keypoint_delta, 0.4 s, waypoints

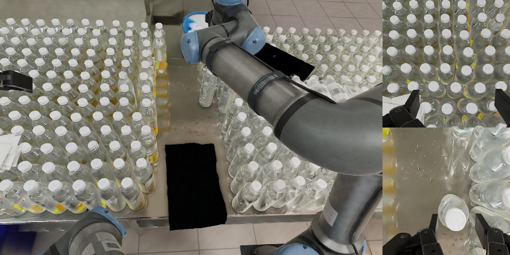R 124 619 705, -1 97 23, 100 0 7, 46. L -382 421 360, -4 86 51, 100 1 6, 87. Camera 864, 6 84 54, 100 -7 0

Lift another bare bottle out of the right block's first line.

R582496361504500500495500500
